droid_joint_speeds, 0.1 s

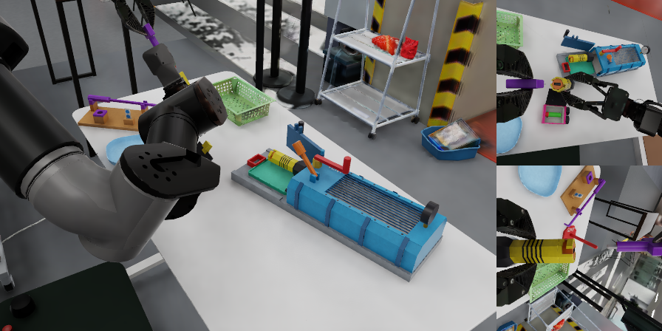R joints -44 -55 66 -125 -26 17 12, 423 40 221, 37 84 -39, 88 -20 43, 33. L joints -68 70 -37 -148 44 74 -52, 373 145 361, 29 -48 -83, -96 -10 -28, 13. Camera 63 -853 722, 40 70 -59, 87 -50 0

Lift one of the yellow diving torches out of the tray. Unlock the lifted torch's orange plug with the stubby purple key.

[0.00, 0.00, 0.00, 0.00, 0.00, 0.00, 0.00, 1.00, 0.09, -0.15, -0.15, -0.03, -0.10, 0.01, 0.27, 1.00]
